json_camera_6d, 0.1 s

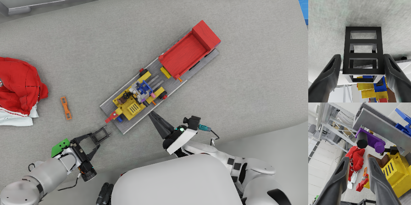R 3 36 905, -65 -75 5, 36 -26 90, 19. L -189 119 994, 39 -32 86, -55 -83 -6, 41. Camera 1023, 1 -9 -100
{"right": {"position": [0.003, 0.036, 0.905], "rotation": [0.664, -0.604, -0.441, 0.362, -0.256, 0.896], "gripper": 0.019}, "left": {"position": [-0.189, 0.119, 0.994], "rotation": [-0.738, 0.448, 0.504, -0.549, -0.834, -0.063], "gripper": 0.041}}

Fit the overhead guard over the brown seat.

{"right": {"position": [0.003, 0.036, 0.905], "rotation": [0.663, -0.604, -0.442, 0.363, -0.257, 0.896], "gripper": 0.020}, "left": {"position": [-0.188, 0.117, 0.997], "rotation": [-0.739, 0.446, 0.504, -0.548, -0.834, -0.065], "gripper": 0.041}}
